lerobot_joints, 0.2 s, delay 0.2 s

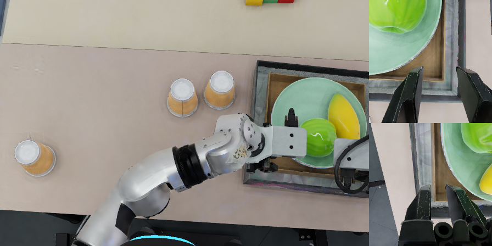R joints -55 -87 44 37 17 -18 92, 253 -332 112, 2 20 -98, 100 -9 0, 16. L joints -96 -8 -50 42 -17 61 -57, 268 -181 109, -3 -54 -84, -100 4 1, 35. Camera 76 -23 911, 30 2 -95, 6 -100 0
{"right_j1.pos": -54.5, "right_j2.pos": -86.6, "right_j3.pos": 43.6, "right_j4.pos": 37.3, "right_j5.pos": 16.9, "right_j6.pos": -18.2, "right_j7.pos": 91.7, "right_grip.pos": 20, "left_j1.pos": -96.0, "left_j2.pos": -8.1, "left_j3.pos": -49.8, "left_j4.pos": 42.1, "left_j5.pos": -16.6, "left_j6.pos": 61.1, "left_j7.pos": -56.6, "left_grip.pos": 42}

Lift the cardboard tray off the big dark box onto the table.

{"right_j1.pos": -58.1, "right_j2.pos": -85.2, "right_j3.pos": 48.2, "right_j4.pos": 40.4, "right_j5.pos": 15.1, "right_j6.pos": -21.0, "right_j7.pos": 91.9, "right_grip.pos": 19, "left_j1.pos": -97.4, "left_j2.pos": -11.5, "left_j3.pos": -50.2, "left_j4.pos": 47.1, "left_j5.pos": -16.4, "left_j6.pos": 58.9, "left_j7.pos": -57.2, "left_grip.pos": 32}
